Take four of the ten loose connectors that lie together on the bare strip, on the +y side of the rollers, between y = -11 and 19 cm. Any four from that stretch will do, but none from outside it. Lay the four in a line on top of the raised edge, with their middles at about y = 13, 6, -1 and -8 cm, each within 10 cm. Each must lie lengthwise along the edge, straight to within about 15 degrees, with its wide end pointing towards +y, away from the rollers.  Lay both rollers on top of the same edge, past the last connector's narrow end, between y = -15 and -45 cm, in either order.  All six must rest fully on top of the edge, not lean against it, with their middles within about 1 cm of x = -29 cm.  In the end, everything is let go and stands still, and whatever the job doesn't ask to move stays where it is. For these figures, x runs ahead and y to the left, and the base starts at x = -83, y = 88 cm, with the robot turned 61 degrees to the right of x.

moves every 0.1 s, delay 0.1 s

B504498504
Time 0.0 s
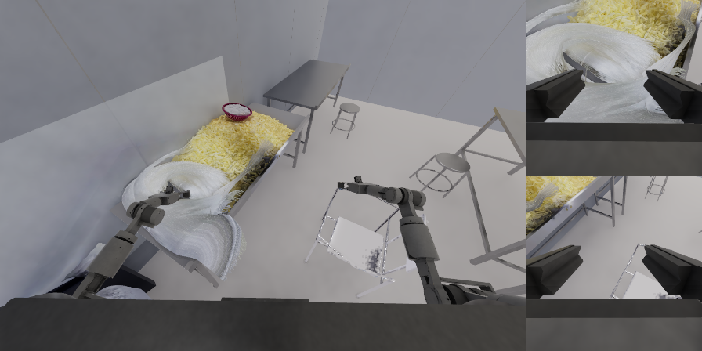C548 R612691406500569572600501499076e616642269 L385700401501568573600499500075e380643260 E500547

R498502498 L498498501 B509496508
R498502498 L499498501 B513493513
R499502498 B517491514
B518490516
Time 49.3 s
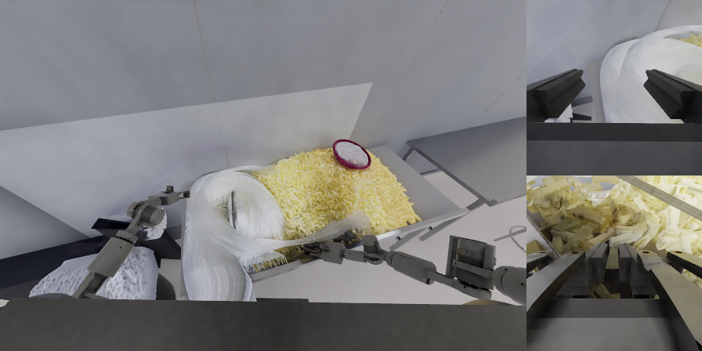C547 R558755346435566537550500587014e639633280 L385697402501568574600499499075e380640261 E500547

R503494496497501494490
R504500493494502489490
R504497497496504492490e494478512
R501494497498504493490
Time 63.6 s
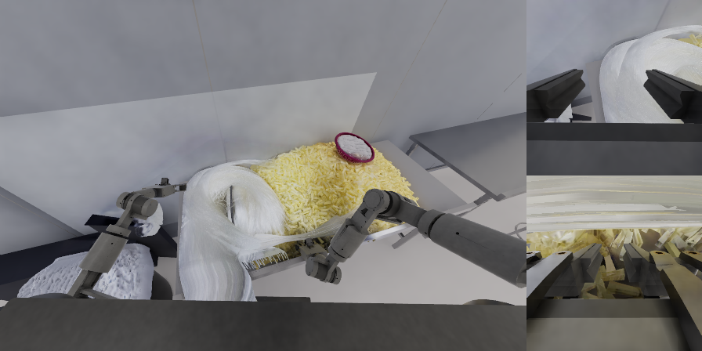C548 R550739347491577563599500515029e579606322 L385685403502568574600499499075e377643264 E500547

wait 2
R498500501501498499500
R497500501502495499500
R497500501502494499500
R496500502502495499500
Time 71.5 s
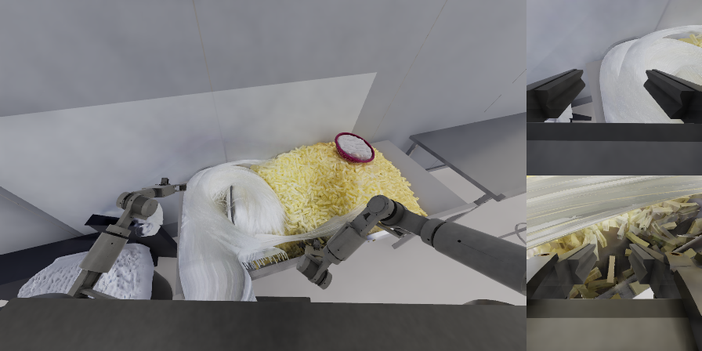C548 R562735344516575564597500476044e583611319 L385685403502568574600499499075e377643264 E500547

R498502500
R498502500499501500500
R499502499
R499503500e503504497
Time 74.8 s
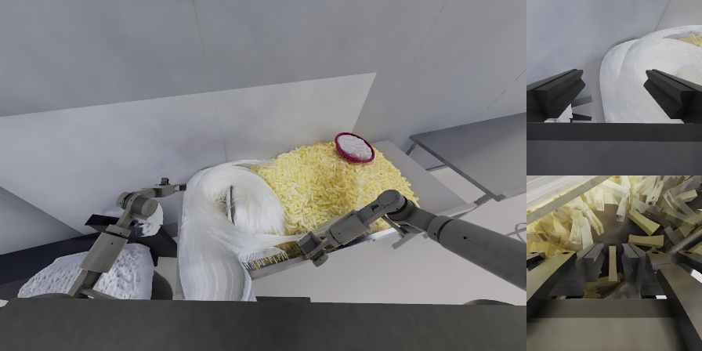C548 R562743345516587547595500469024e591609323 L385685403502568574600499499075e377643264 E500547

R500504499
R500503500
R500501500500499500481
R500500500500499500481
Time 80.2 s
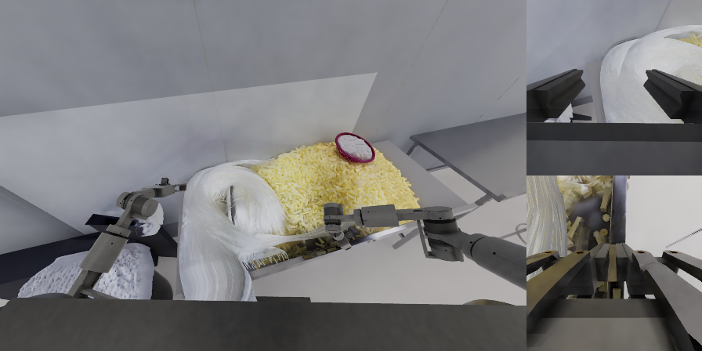C548 R604734344547586518530504405008e624617315 L385685403502568574600499499075e377643264 E500547

R503502500500503500500
R502502500
R500501499
Re502503496
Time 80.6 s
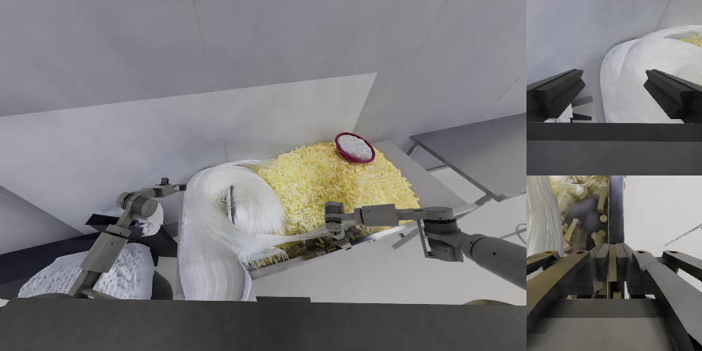C548 R606735344548586517527503404008e624617315 L385685403502568574600499499075e377643264 E500547

Re502503496
hold
hold
hold
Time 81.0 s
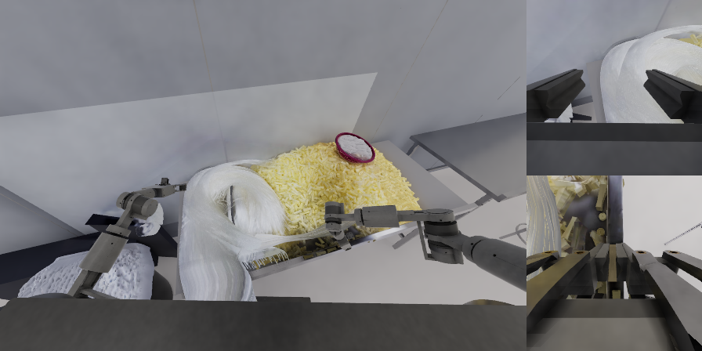C548 R605735343547587516527503404008e625618314 L385685403502568574600499499075e377643264 E500547

R501502500
R502504499499501501500
R502504498
R500503499
R500502500500500500515
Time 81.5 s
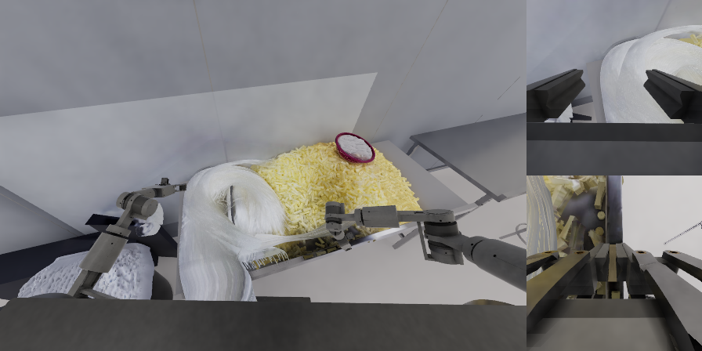C548 R606736343547587515526503404008e624618314 L385685403502568574600499499075e377643264 E500547

R501501500500500499515
R500500500500500500512
hold
R500492500
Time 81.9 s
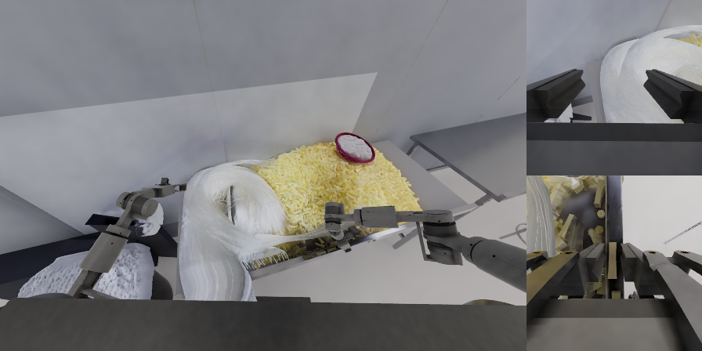C548 R605737343547587515526503404021e625618314 L385685403502568574600499499075e377643264 E500547

R500485499
R502488501499492501500
R503492503498484503500
R504495504498483504500
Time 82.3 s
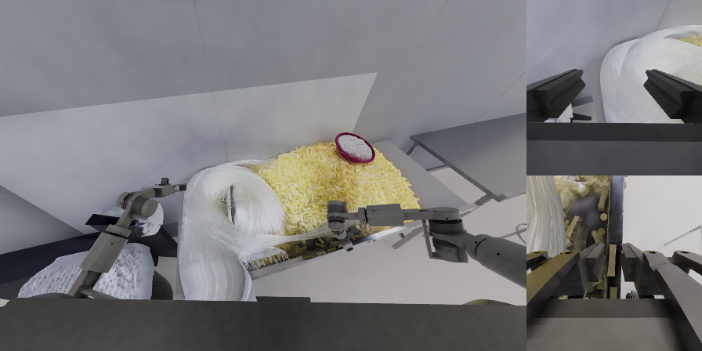C548 R605732343542588519538502407021e631615315 L385685403502568574600499499075e377643264 E500547

R505498504498484504500
R505499505498483504500
R505499505498483504500
R505500505497484503500e520481507
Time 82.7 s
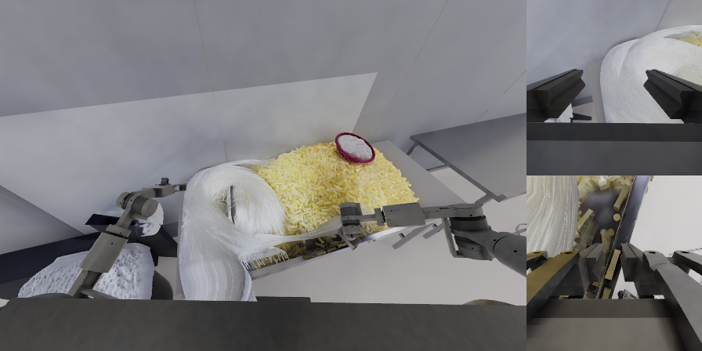C548 R607731345531592526560502420021e642610315 L385685403502568573600499499075e377643264 E500547

R505500505497483503500e518479509
R505499506497483503500
R505499506497484503500
R504499506497483503506
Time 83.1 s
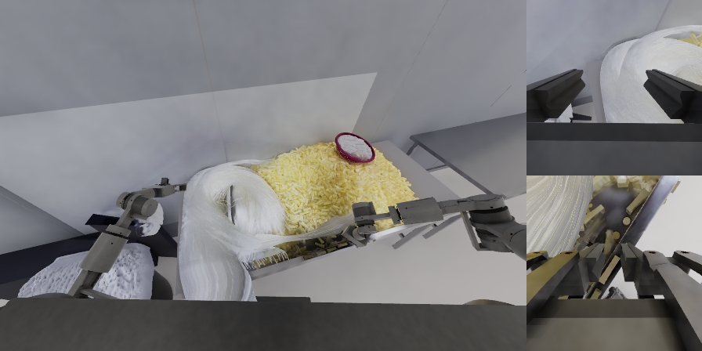C548 R609731347520594528579502439021e650602317 L385685403502568573600499499075e377643264 E500547

R504499505496483502506
R505499505496484502506
R505499505496484502500
R505499505496483502500e508480508
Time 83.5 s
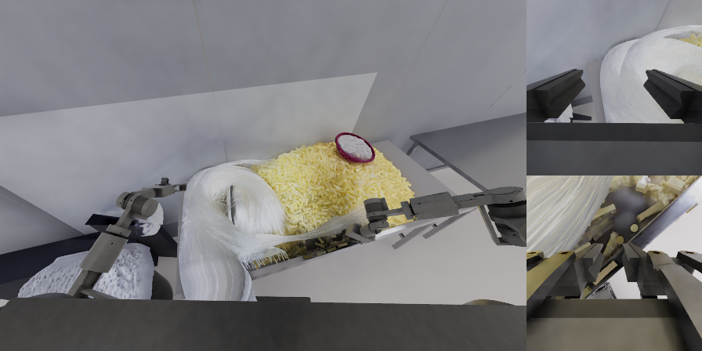C548 R610731349511596527591501459026e656596318 L385685403502568573600499499075e377643264 E500547

R504499505496483502500e506480509
R504500507496483501500
R504501506496484501500
R503502506496484501500
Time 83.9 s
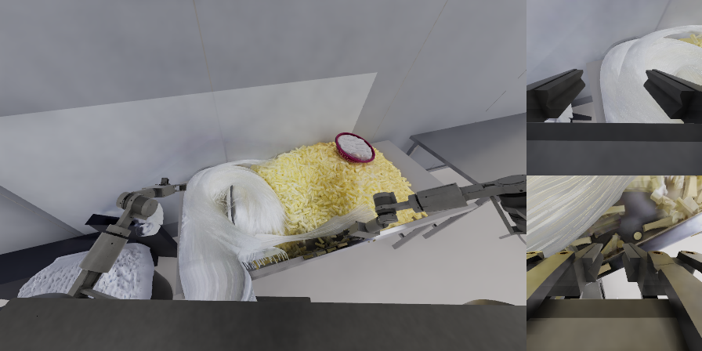C548 R612732350501598521599501488026e658588321 L385685403502568573600499499075e377643264 E500547

R502503505495485500500
R501501504497492500500
R500501505498494500500
R500503504497491500500
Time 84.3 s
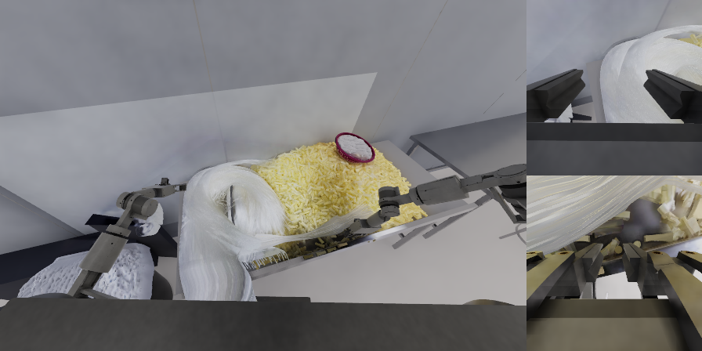C548 R614733352498599516600501506026e656585324 L385685403502568573600499499075e377643264 E500547

R500503505497492500500e497501501
R500503503498494500500e500504498
R500503500498495499500
R500503501498495499500
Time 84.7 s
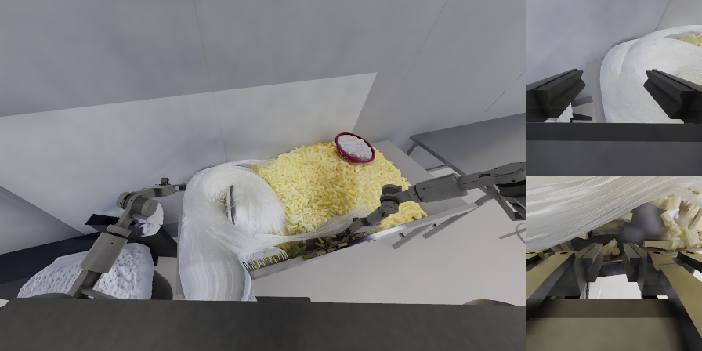C548 R614734353498599512599500516026e655585325 L385685403502568573600499499075e377643264 E500547

R500503501498496500500
R500503502498496500500
R500503502498496499500e500507496
R499502501498496499500e501508495
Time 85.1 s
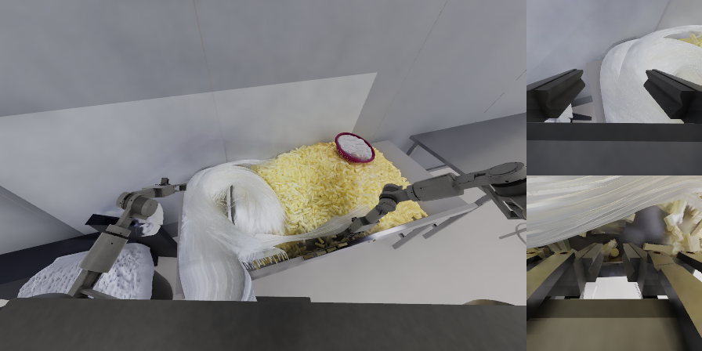C548 R615736355498600509597500524026e653586326 L385685403502568573600499499075e377643264 E500547

R499503499498496500500
R499502500
R500502500
R500503499
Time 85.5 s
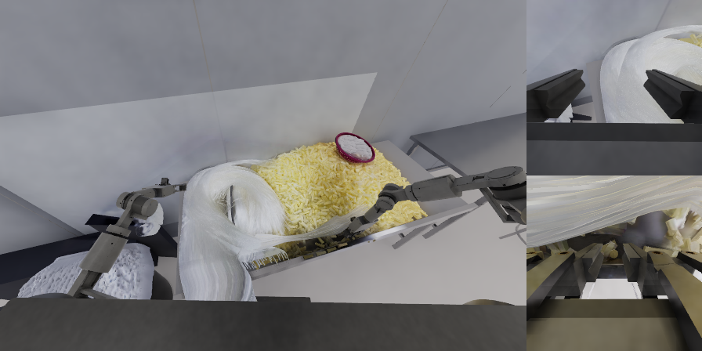C548 R615737355498600507596500527026e653588325 L385685403502568573600499499075e377643264 E500547

R499503499
R499503500
R499503500
hold
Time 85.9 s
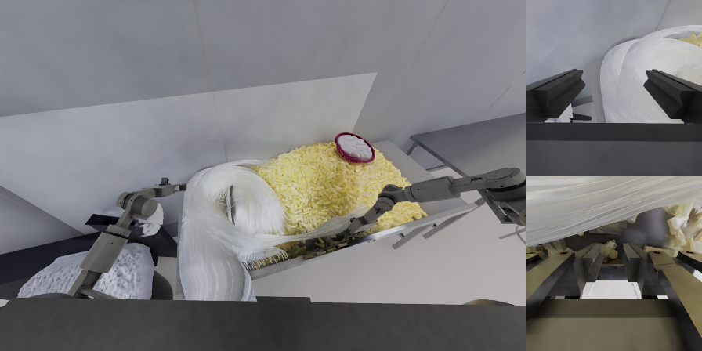C548 R615738355498600507596500527026e653589325 L385685403502568573600499499075e377643264 E500547

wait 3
R500500499
R501500498
R502500497499500499500
R502500497
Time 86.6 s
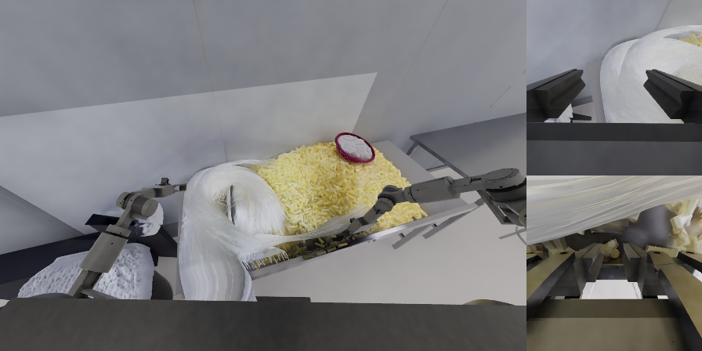C548 R615738354498600507596500527026e653589325 L385685403502568573600499499075e377643264 E500547

R500502498
R500503500
R500502500
R500502500
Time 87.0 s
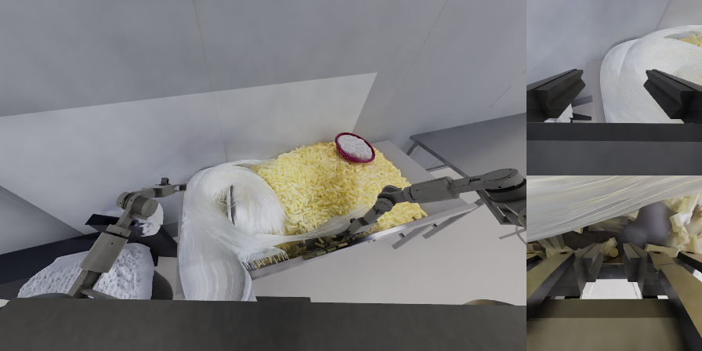C548 R615739354499600507596499527026e652589325 L385685403502568573600499499075e377643264 E500547

R500503500
R500502499
R500502499
R500503500
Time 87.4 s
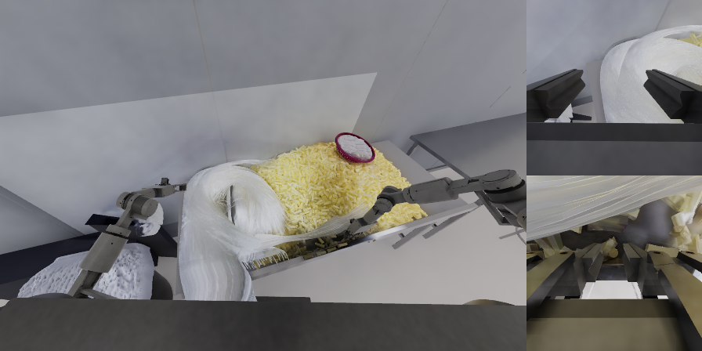C548 R615740354499600507596499527026e652590324 L385685403502568573600499499075e377643264 E500547

R500502500
R499502500
R500503500
R500503499e502504496
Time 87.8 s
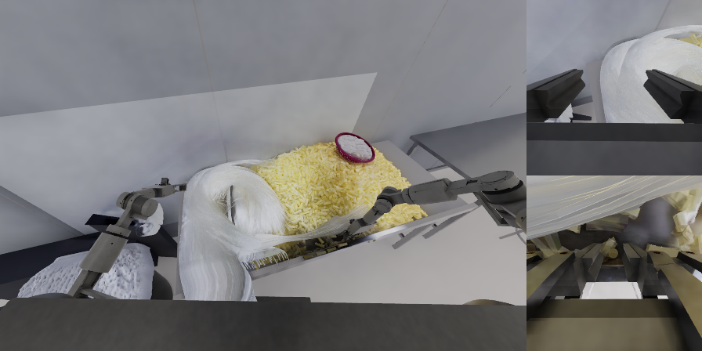C548 R615741354499600507596499527026e651591324 L385685403502568573600499499075e377643264 E500547

R500502499
R500503499
R500503500
R500501500500500500473
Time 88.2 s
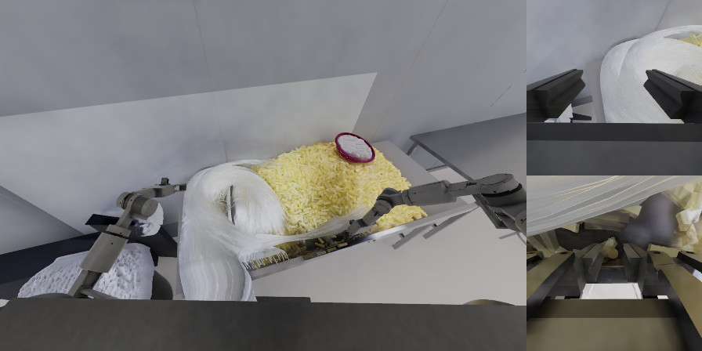C548 R615742353499600506596499527026e651593323 L385685403502568573600499499075e377643264 E500547

R500500500500500500473
R500500500500500500483
hold
hold
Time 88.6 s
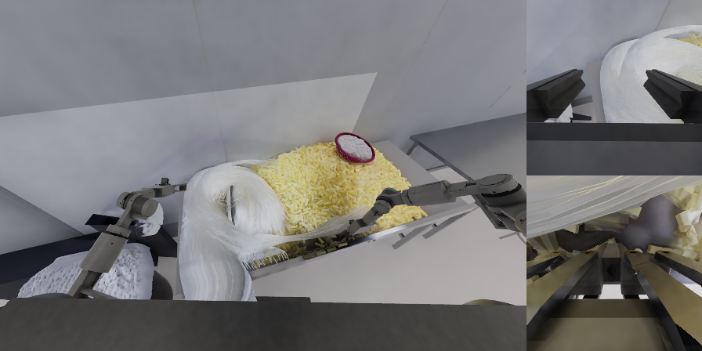C548 R615742354499600507596499527000e651593323 L385685403502568573600499499075e377643264 E500547

hold
R500500500500500500529
R500500500500500500529
R500500500500500500524
R500500500500500500507
hold
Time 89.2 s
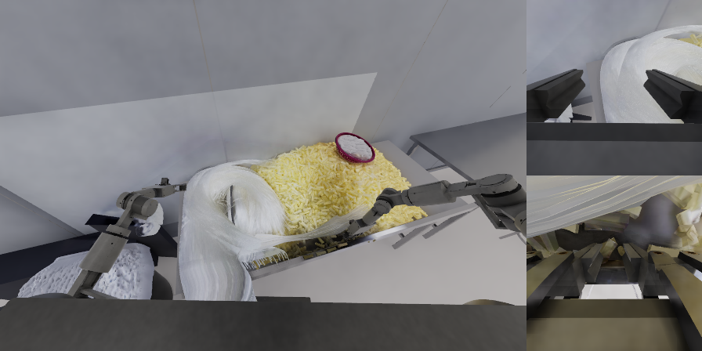C548 R615742354499600507596499527027e651593323 L385685403502568573600499499075e377643264 E500547

hold
hold
hold
hold
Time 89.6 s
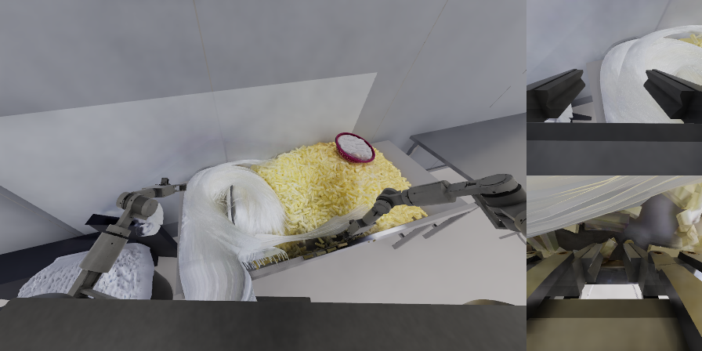C548 R615742354499600507596499527027e651593323 L385685403502568573600499499075e377643264 E500547

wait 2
R501499501501500500479
R502499502501500500479
R502499502501499500486
R502499503502500501505
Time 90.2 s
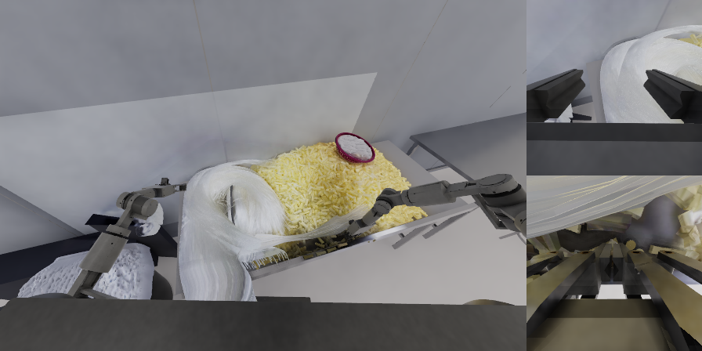C548 R615742354498600507596500528000e652593323 L385685403502568573600499499075e377643264 E500547

R503499503501500501507
R503499503501500500505
R502499502
R502499503501500500500
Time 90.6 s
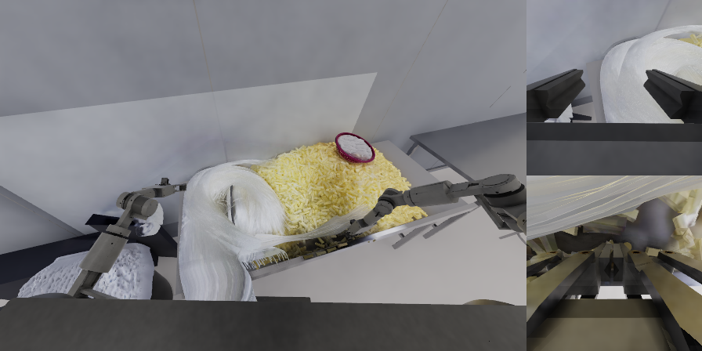C548 R616742355498600509596500527003e653592323 L385685403502568573600499499075e377643264 E500547

R502499503502500501500
R503499502
R502499502
R501499502
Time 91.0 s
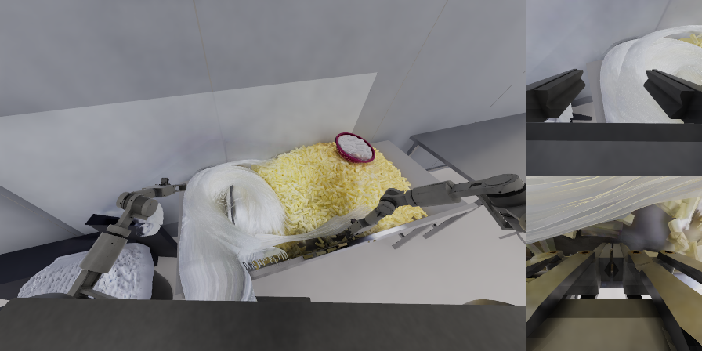C548 R617742356497599511596500528003e654592322 L385685403502568573600499499075e377643264 E500547

R502500503502500500500
R503500503
R502500502
R502500502501500501500
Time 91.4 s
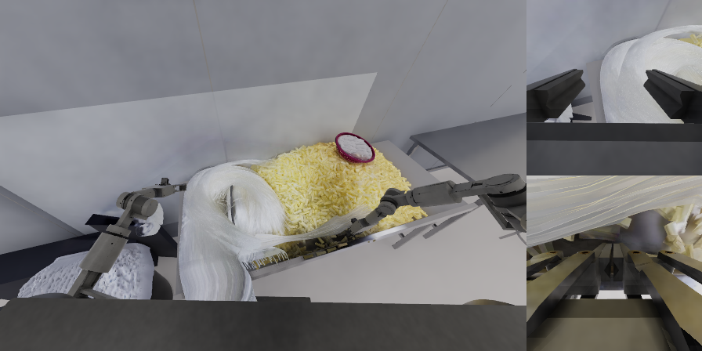C548 R617742357497599512596499528003e654592322 L385685403502568573600499499075e377643264 E500547

R502500503
R503500502502501500500
R502500502
R502499504
